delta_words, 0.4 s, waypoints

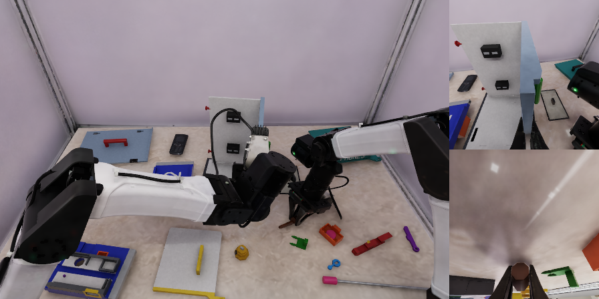R 195 648 474, -31 93 -20, 50 -2 -86, 17. L 79 467 509, 13 26 96, 99 -1 -13, 6. Camera 664, 0 65 76, 100 0 0

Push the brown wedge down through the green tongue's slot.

R left 3 up 54 away 18 tipaway 8 ccw 8 tipleft 9 close 17 L down 1 tipleft 1 close 6
